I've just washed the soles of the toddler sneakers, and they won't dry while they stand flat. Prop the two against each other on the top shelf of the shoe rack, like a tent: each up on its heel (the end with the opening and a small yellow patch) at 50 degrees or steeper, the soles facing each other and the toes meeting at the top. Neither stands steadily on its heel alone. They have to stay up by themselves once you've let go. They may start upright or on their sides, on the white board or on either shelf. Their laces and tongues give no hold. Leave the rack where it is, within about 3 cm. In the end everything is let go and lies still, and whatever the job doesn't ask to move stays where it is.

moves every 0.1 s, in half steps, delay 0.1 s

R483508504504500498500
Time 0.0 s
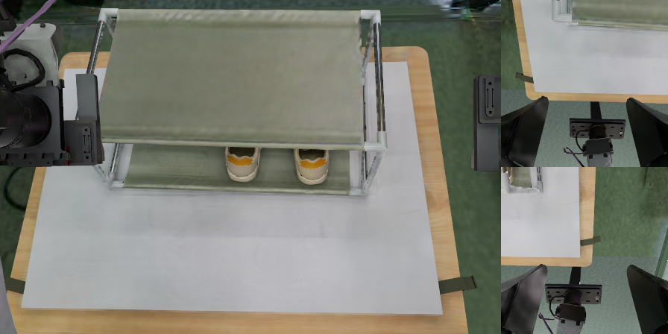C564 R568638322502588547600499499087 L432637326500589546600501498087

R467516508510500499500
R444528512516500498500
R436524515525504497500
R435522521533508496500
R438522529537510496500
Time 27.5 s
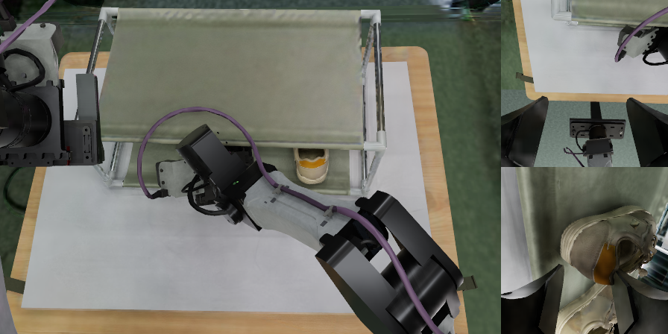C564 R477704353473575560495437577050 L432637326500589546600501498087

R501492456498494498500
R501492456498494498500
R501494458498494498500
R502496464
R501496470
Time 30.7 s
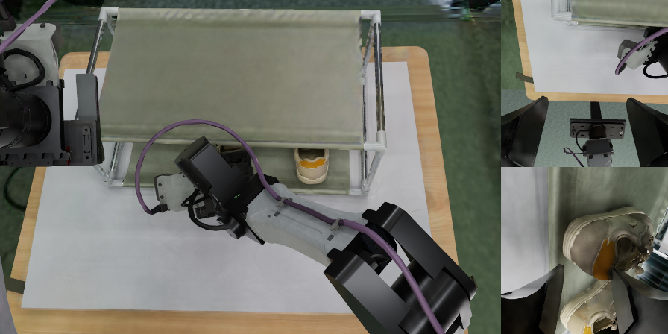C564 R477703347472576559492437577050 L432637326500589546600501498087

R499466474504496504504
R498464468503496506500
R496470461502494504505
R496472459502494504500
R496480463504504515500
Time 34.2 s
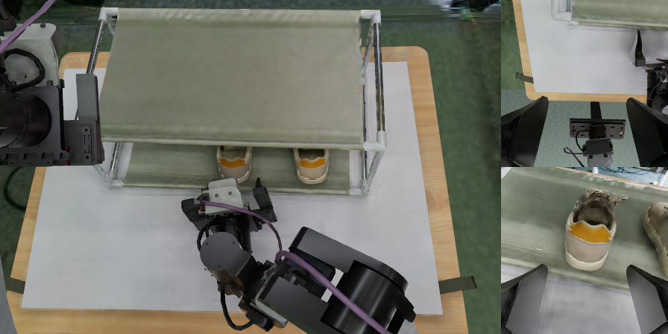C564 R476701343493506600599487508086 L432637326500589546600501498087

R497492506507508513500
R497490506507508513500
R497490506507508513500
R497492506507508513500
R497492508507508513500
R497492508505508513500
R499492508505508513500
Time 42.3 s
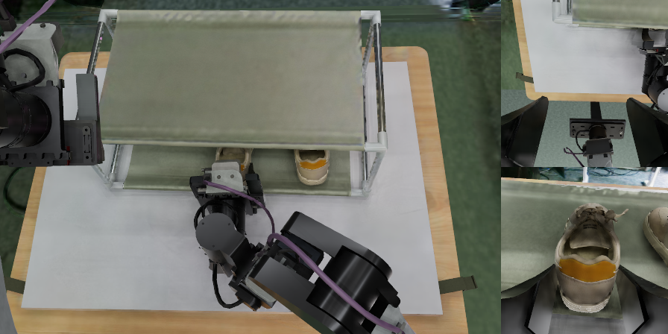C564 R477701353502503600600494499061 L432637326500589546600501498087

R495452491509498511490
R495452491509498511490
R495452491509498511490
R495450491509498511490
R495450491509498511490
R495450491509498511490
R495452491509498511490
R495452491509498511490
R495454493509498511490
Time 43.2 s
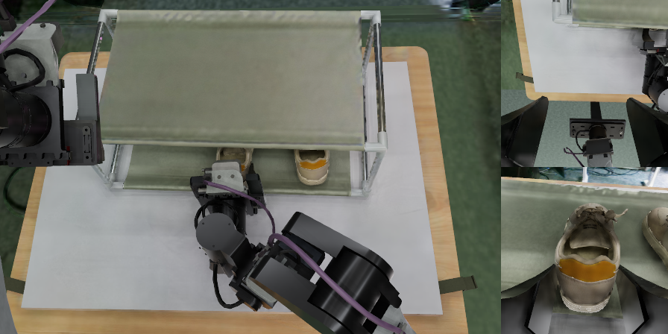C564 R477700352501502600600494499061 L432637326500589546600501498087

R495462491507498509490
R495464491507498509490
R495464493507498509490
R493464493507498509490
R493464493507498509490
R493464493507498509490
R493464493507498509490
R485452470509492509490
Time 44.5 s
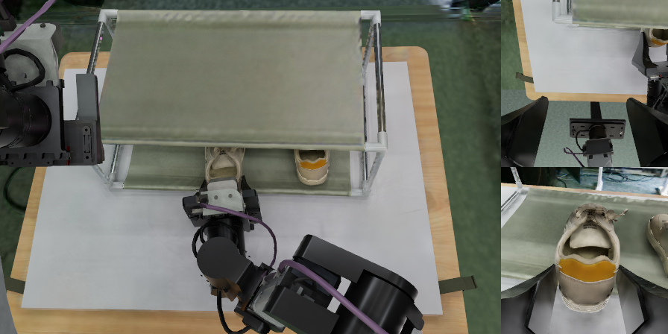C564 R473691339489500599599498511061 L432637326500589546600501498087

R476458427508468505490
R478464429506468503490
R476458427508462503490
R474454425508458503490
R481462439508466503490
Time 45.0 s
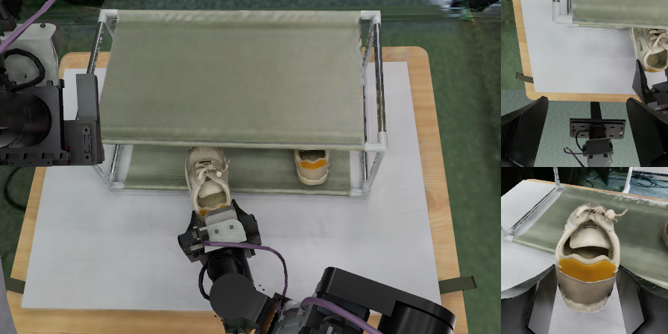C564 R470685324469499595595498531061 L432637326500589546600501498087

R479458437508462503490
R481458434508458501490
R488452424508450501490
R488446424508446501490
R495448435508446497490
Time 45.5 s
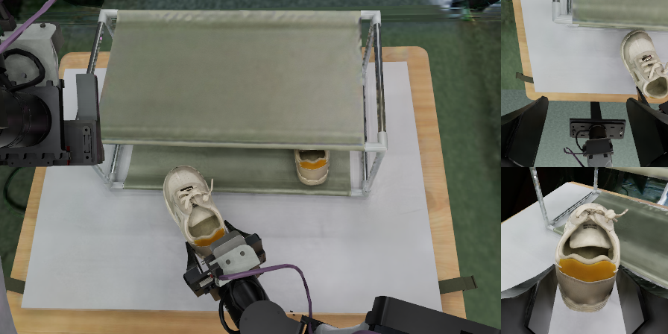C564 R469676310446495584584501554061 L432637326500589546600501498087

R500454442509448493490
R509458455507452491490
R518464468507458489490
R526466483506462487490
R532470487506464487490
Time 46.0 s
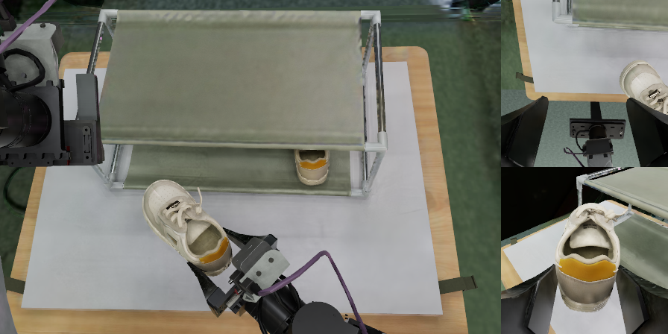C564 R473661303426488566567500574061 L432637326500589546600501498087

R539470496504466484490
R542470501502466482490
R543470509502468482490
R540460517502470484490
R539448526503474488490
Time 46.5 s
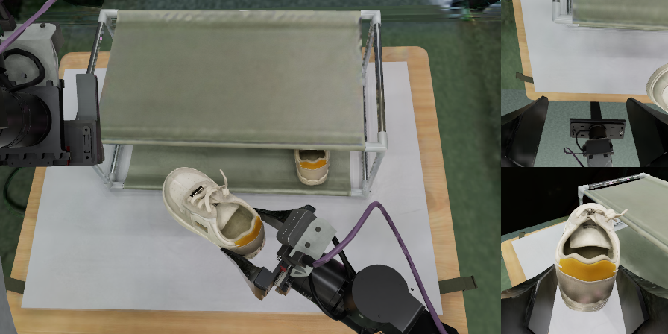C564 R485653307418492557557496582061 L432637326500589546600501498087

R539440530505476492490
R540442535505478494490
R540446539507480495490
R529456531506482497490
R526466539504484496490
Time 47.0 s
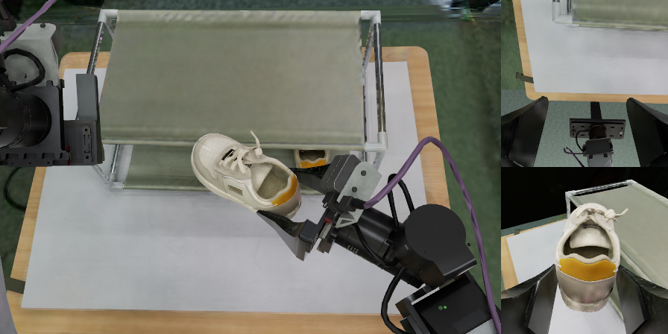C564 R497644317415493553553495585061 L432637326500589546600501498087

R531472548504488496490
R540468561506492497490
R541468569508492499490
R538470571510492499490
R536472574512492499490
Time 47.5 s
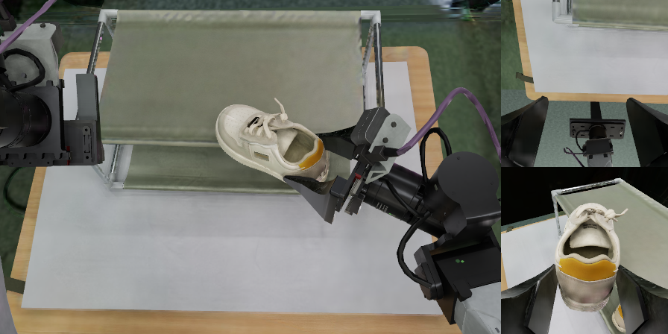C564 R505643328414496552552496586061 L432637326500589546600501498087

R534476576514494500490
R533482580516494500490
R534488578514496500490
R532506572512496499490
R529514564512496499490
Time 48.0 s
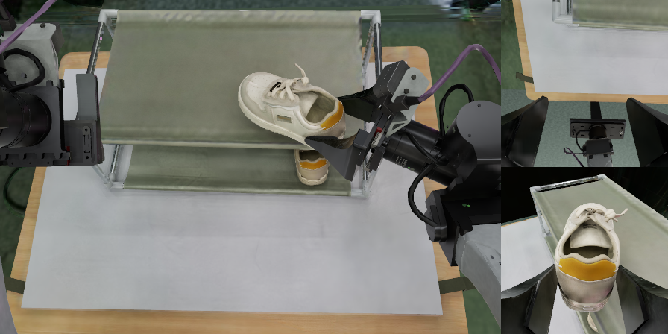C564 R512646343414497551551497586061 L432637326500589546600501498087

R523514551512496499490
R519516542510498499490
R516510534510498501490
R515510530510500501490
R513510528508500501490
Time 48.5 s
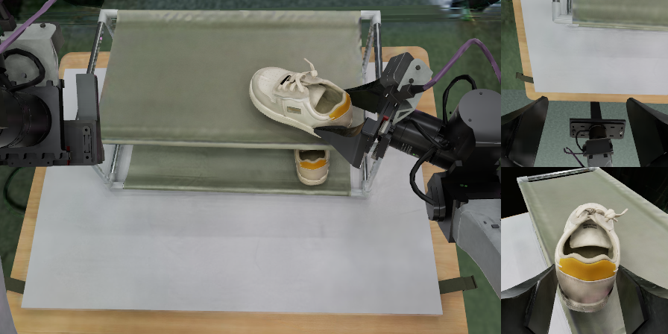C564 R515652348414497550550497586061 L432637326500589546600501498087

R512506521506500501490
R510508517
R512512517
R512518517500500500490
R512524517
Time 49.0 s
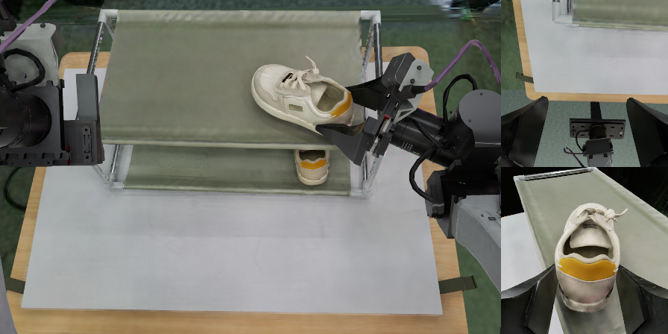C564 R516653350414496550550495586061 L432637326500589546600501498087

R512526517
R512524515
R511520513
R509514511
R509514509
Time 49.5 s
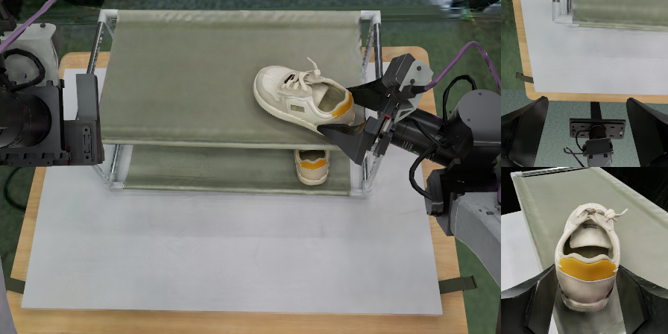C564 R516655350414496550550496586061 L432637326500589546600501498087

R509514509
R509516509
R509516509
R509516509
R509516509
R509516509
R507514509
R504508504
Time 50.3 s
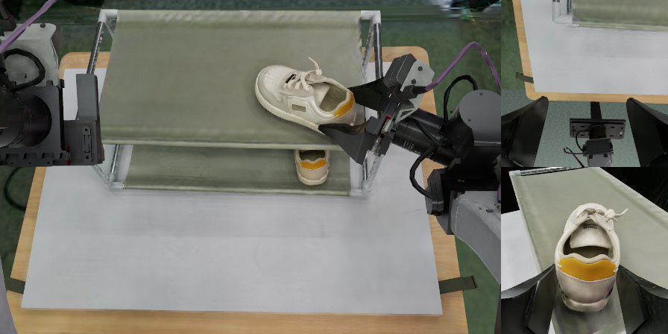C564 R517656351414496550550496586061 L432637326500589546600501498087

hold
hold
hold
hold
R500500500498502500527 L504502500
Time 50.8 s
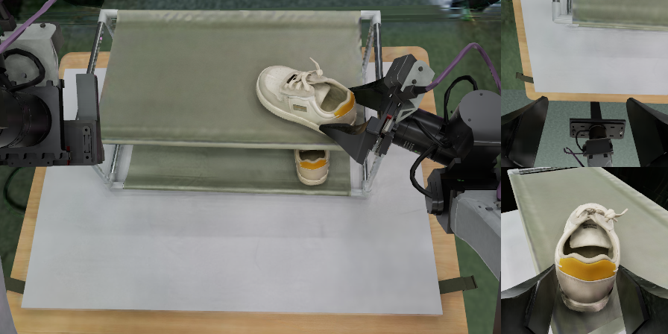C564 R517657352414496550550495586061 L432637326500589546600501498087

R502502502498502500527 L506504501502500500500
R513496495500504500524 L512510503506500501500
R521492490500508500500 L517514506508500501500
R532488483500510496500 L525512509516500502500
R535482476501510494500 L529510513522500500500
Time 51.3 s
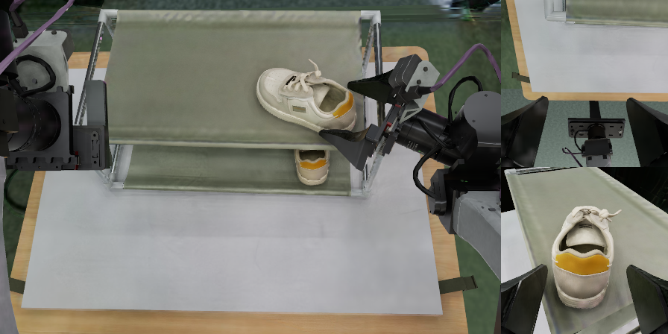C564 R520656351415495553553494585086 L435641326502589545600500496087

R531482475497508490500 L538518518526498501500
R523496476491506487500 L542522525530498501500
R516510480484504484500 L549528530534496500500
R514512483482502484500 L548530536538494500500
R513502487484502482500 L552530540542494499500
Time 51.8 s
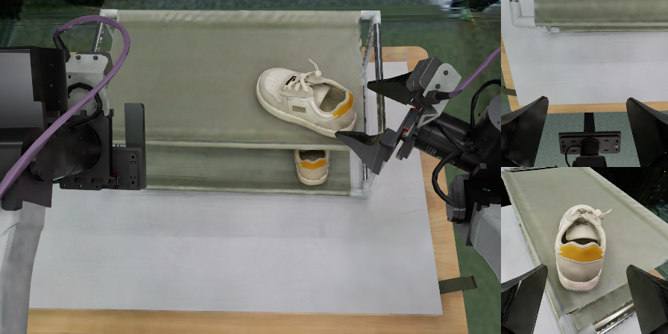C564 R525652349417499556556491582086 L444649325504585552600500492087

R513496487486500480500 L553530544545494497500
R512496485486500480500 L557528549547492497500
R514498483484502480500 L559524549549492495500
R510504483486502484500 L541506547543490497500
R512504483486502482500 L541504545545488495500
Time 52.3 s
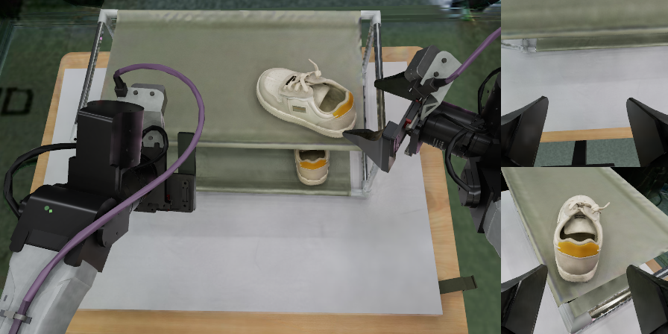C564 R526651348417511555555490583086 L457663327506575565599502488087

R514502483486504480500 L547504545547488493500
R514496485490504483500 L542504535541492494500
R516496484488504481500 L544506537541490492500
R516498482484504478500 L548504541545490491500
R514496483488504481500 L538498534539492492500
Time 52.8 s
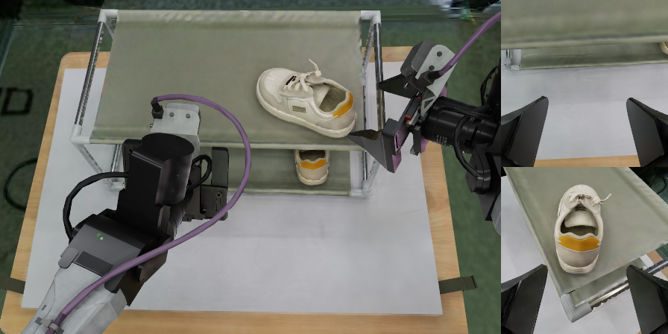C564 R528650347419521555554489583086 L467672330507564577599504488087

R514502481486504478500 L538498534539490490500
R515512477481504474500 L544496541542490488500
R517506478477504467500 L556514536541492490500
R517506478476504465500 L557522534539492490500
R515522473468502460500 L554514536540490488500
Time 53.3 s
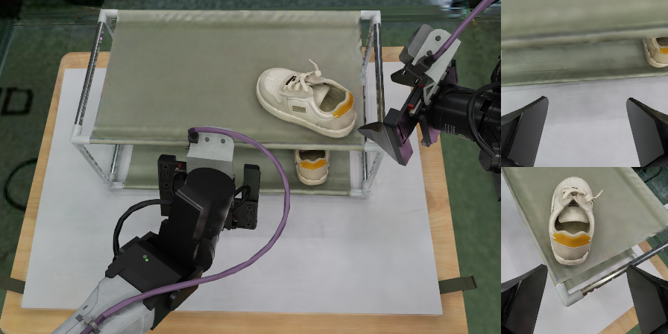C564 R532645348425533557555483582086 L477680332508552585599507486087

R512532467463502456500 L552506538540490486500
R510536465461502453500 L552500538540490486500
R510536461461502451500 L551500534540492486500
R512540461461502449500 L551500530538492486500
R512540463462502447500 L549498526538492488500
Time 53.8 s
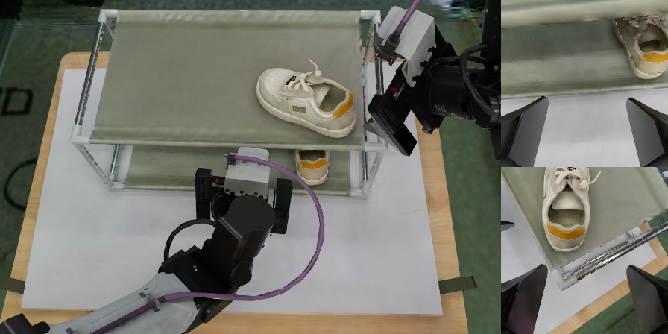C564 R532646348437557553553482583086 L487689335509539592599507487087

R512542463462502447500 L551496526538492488500
R512540461462504447500 L552498524538494488500
R514540461462504447500 L552498522536494488500
R514538463464504448500 L554498520536494488500
R516536464465504450500 L556492520534494488500
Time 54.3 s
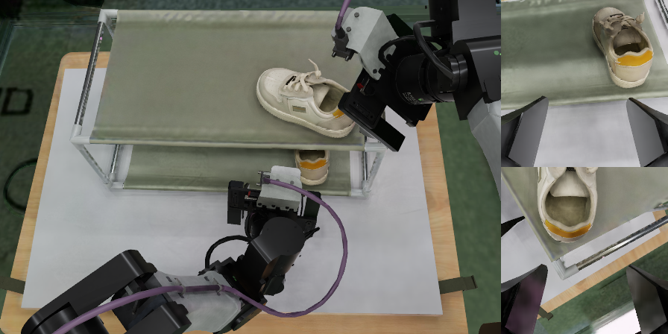C564 R530650349456578544549480585086 L498698337511527596599509486087

R516534462467504454500 L558482522534494486500
R518526462472504463500 L546468521530492485500
R518522462473504469500 L536470516526492487500
R518518462477504473500 L527476513521494488500
R514516463479502475500 L525488511517494492500
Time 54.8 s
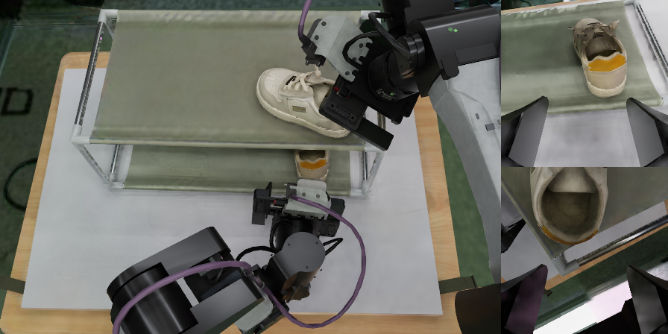C564 R530654349471588537546479586086 L507700339511514598599508488087

R512514465478502477500 L519492508513494493500
R510510467480502480500 L519490506513496493500
R510510467482502482500 L518490504511496493500
R510512465482502482500 L516496504511496495500
R510510465482500482500 L518498502511496495500
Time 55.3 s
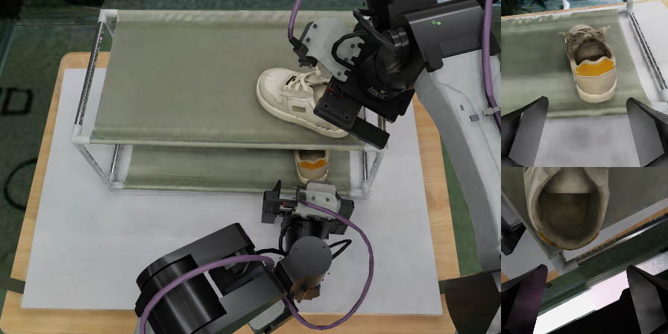C564 R530656349477591535546479586086 L510701340511510599599508488087

R510510467482500484500 L514496504509496495500
R510508467483500486500 L510494501509496495500
R510506467483500488500 L504490502507496495500
R510506467485500488500 L504492502506496497500
R507506469485500488500 L502494500504496496500
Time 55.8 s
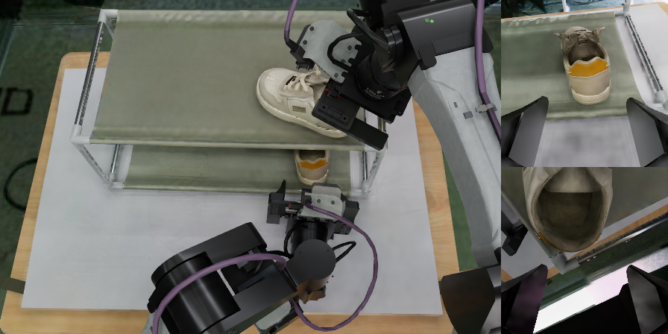C564 R530656349479592533546479586086 L512701340511508599599507489087

R507506469485500488500 L502494500504498496500
R507506469485500490500 L502494500504498496500
R507506469485500490500 L502494500
R508506467485500490500 L502496500
R508506467485498490500 L502496500
R507506469485498490500 L502496500
R507506469485498490500 L502496500
R507506469485498490500 L502496500
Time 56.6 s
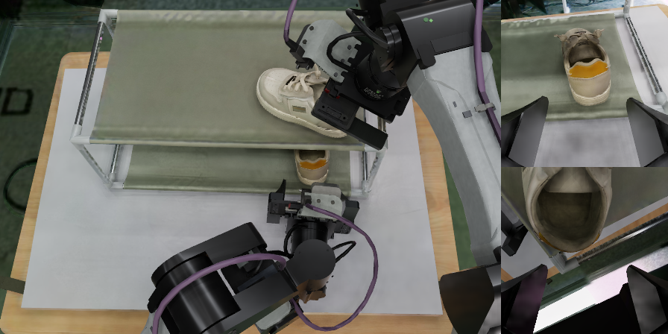C564 R530656349480592533546479586086 L512701340510507599599507489087

R507506469485498490500
R507506469485498490500
R507506471487498491500
R507506471487498491500
R507506473489498491500
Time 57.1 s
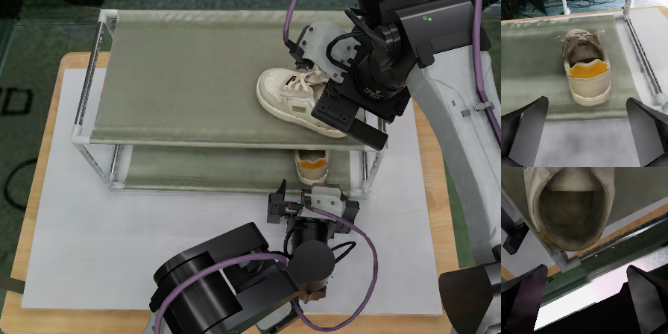C564 R530656348480593532546480587086 L512700340510506599599506490087

R507506473489500493500
R507506473489500493500
R507506473489500493500
R507506473487500492500
R507506471487500492500
R507506473489500493500
R507506473489500493500
R507506473489500493500
R497506472487498492500 L502504504
R487508472487498492500 L501504508500498500500
R470512481487496492500 L500508516
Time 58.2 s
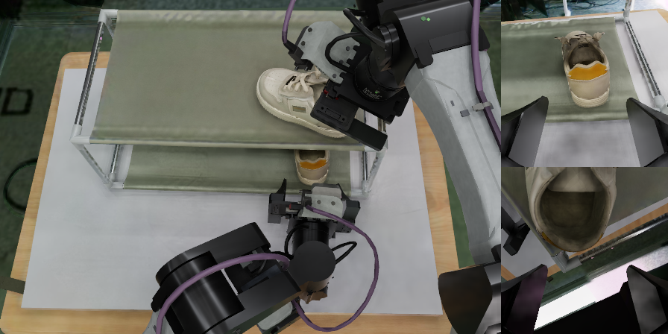C564 R529656348480593532545480587086 L513700341510506599599506490087

R461518490487496491500 L500508522500494500500
R456524497487496491500 L496512534500492498500
R460526500487498491500 L495514542500490498500
R477522491487500491500 L488514539500490498500
R485518490487500491500 L486514537500490500500
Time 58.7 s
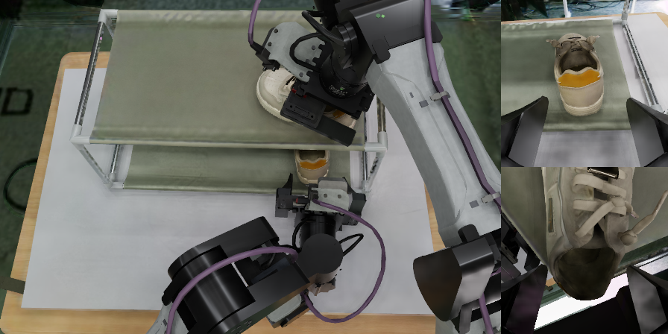C564 R518660352479593530541481589086 L515702346507504600600504493087

R489514489487500491500 L487512531500492500500
R489514489489500491500 L489510531500492498500
R490516485487500491500 L487508529500492498500
R498514478487500491500 L488506521500494500500
R500510480487500491500 L486508521500494500500
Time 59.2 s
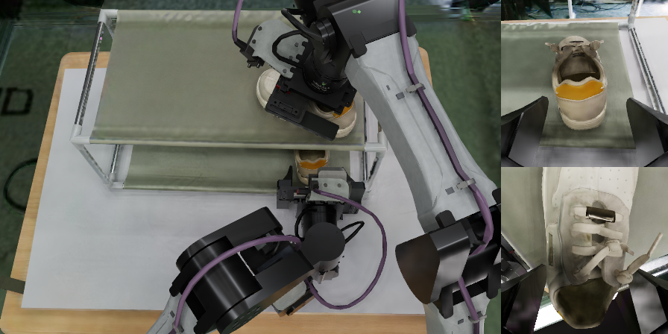C564 R515661355479593530541481589086 L515703350504503600600503496087

R500512480487500491500 L486508521500494500500
R498514482487500491500 L485508525500492500500
R496516481487498489500 L485506525500492498500
R500516478487498489500 L488504521500494498500
R505512476487500491500 L486506517
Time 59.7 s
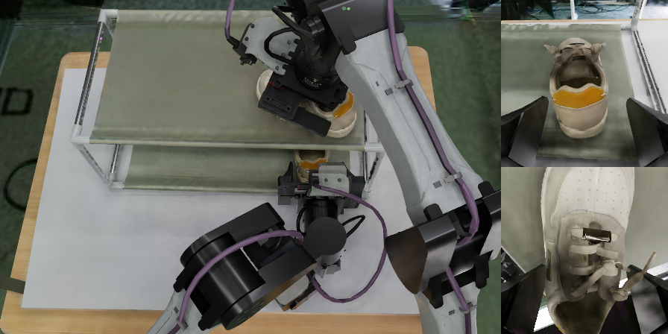C564 R512662357479593529540481589086 L515704352502503600600502498087

R509510473487500491500 L485506512
R511508473489500491500 L487504511
R511508473489500491500 L487502509
R511508473489500491500 L487504509
R511510473487500491500 L487504509
R511508473487500491500 L487502509
R511508473489500491500 L487502509
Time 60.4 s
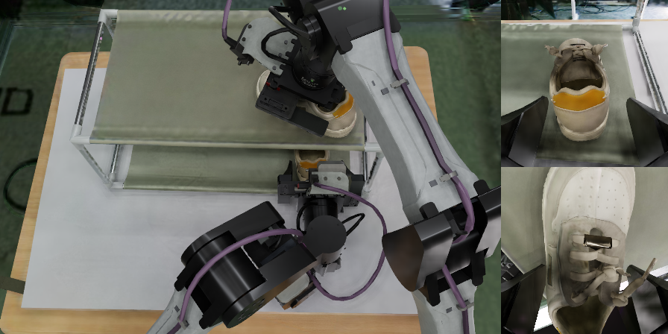C564 R512662357479593529540481590086 L515705353502503600600502498087

R511510473489500491500 L487502509
R511510473489500491500 L487504509
R511510471487500491500 L487504509
R511510469487500491500 L489502509
R511510471487500491500 L491502507
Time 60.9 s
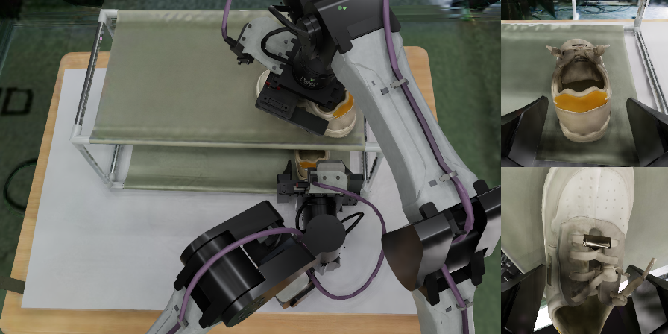C564 R512662357479593529540481590086 L515705353501503600600502499087

R511510471487500491500 L491502505
R511510471489500491500 L491504505
R511510473489500491500 L491504505
R511510471487500491500 L491502505
R511510469487500491500 L491502505
R511510471487500491500 L491504505
R511510473489500491500 L491504505
R511510473489500491500 L491502505
R511510473489500491500 L491502505
R511510469487500491500 L491504505
R511510469487500491500 L491502505
R511510473489500491500 L491502505
R511510475489500491500 L491504505
R509508477489500491500 L491502505
R509508477489500493460 L491502505500498500460
